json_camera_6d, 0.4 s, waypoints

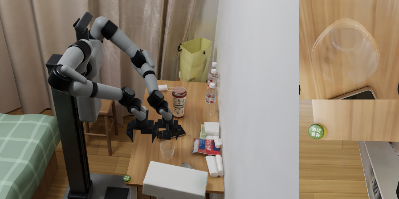R -32 184 1635, 2 83 56, 100 4 -9, 89. L 90 194 1823, 0 82 57, -100 -6 7, 89. Camera 1319, 0 -83 -56
{"right": {"position": [-0.032, 0.184, 1.635], "rotation": [0.097, -0.560, 0.823, 0.995, 0.039, -0.091], "gripper": 0.089}, "left": {"position": [0.090, 0.194, 1.823], "rotation": [-0.093, 0.569, -0.817, -0.996, -0.055, 0.075], "gripper": 0.089}}

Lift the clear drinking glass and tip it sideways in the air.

{"right": {"position": [-0.035, 0.187, 1.636], "rotation": [0.093, -0.562, 0.822, 0.996, 0.043, -0.083], "gripper": 0.089}, "left": {"position": [0.092, 0.201, 1.822], "rotation": [-0.100, 0.564, -0.820, -0.995, -0.056, 0.082], "gripper": 0.089}}
